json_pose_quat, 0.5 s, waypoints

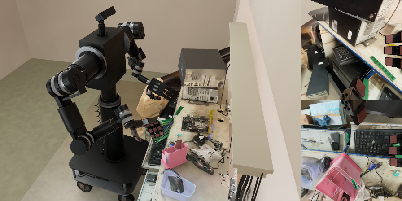R 387 -225 84, -43 13 -89, 79 53 -30, 100, tips -32 88 164, 25 193 214, 21 220 189, 21 238 158. L 345 300 89, 28 -36 -89, -91 -39 -13, 96, tips -30 -94 162, 14 -197 199, 7 -221 174, 7 -239 143. Camera 864 -1477 1323, -28 78 -56, 94 34 0
{"right": {"position": [0.387, -0.225, 0.084], "rotation": [0.228, -0.480, -0.846, 0.050], "gripper": 0.100, "thumb": [-0.032, 0.088, 0.164], "index": [0.025, 0.193, 0.214], "middle": [0.021, 0.220, 0.189], "ring": [0.021, 0.238, 0.158]}, "left": {"position": [0.345, 0.300, 0.089], "rotation": [0.071, 0.805, -0.547, 0.221], "gripper": 0.096, "thumb": [-0.030, -0.094, 0.162], "index": [0.014, -0.197, 0.199], "middle": [0.007, -0.221, 0.174], "ring": [0.007, -0.239, 0.143]}}

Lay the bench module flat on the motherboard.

{"right": {"position": [0.315, -0.237, 0.035], "rotation": [0.496, -0.492, -0.715, 0.029], "thumb": [-0.031, 0.088, 0.164], "index": [0.024, 0.193, 0.213]}, "left": {"position": [0.363, 0.259, 0.067], "rotation": [0.156, 0.822, -0.512, 0.197], "ring": [0.007, -0.240, 0.143]}}
